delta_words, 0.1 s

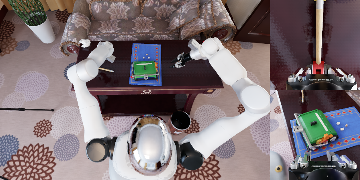R 254 873 647, -54 82 20, 35 0 94, 42. L -327 1042 751, -48 86 14, -27 0 -96, 30. Camera 1054, 0 89 46, 100 -1 0

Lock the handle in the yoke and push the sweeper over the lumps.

R right 0 tipaway 0 open 1 L up 11 near 2 ccw 1 close 30
